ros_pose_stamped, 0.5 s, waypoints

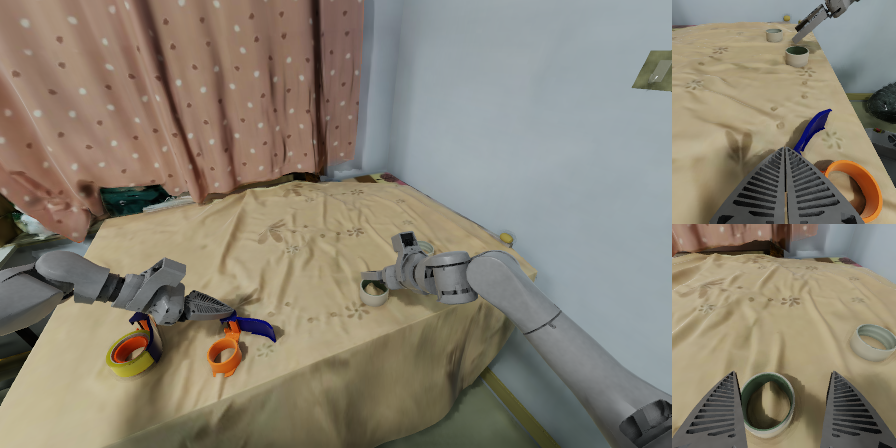R 642 -111 92, 73 19 -65, 26 -97 0, 118. L 513 311 73, 29 -69 -66, -92 -39 0, 0. Base. Camera 48 25 645, 84 0 -55, 0 -100 -1
right_pose: {position: {x: 0.6419, y: -0.1112, z: 0.0916}, orientation: {x: -0.901, y: -0.119, z: -0.413, w: 0.052}}
right_gripper: {position: 0.1183}
left_pose: {position: {x: 0.5133, y: 0.3113, z: 0.0725}, orientation: {x: 0.760, y: -0.504, z: 0.344, w: 0.226}}
left_gripper: {position: 0.0000}
base: {forward: 0.0000, left: 0.0000, turn_left: 0.000}

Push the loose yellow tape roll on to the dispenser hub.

right_pose: {position: {x: 0.6968, y: -0.3796, z: 0.0990}, orientation: {x: -0.897, y: 0.086, z: -0.430, w: -0.044}}
right_gripper: {position: 0.1199}
left_pose: {position: {x: 0.5113, y: 0.3133, z: 0.0686}, orientation: {x: 0.762, y: -0.503, z: 0.339, w: 0.225}}
base: {forward: 0.0000, left: -0.0001, turn_left: 0.000}
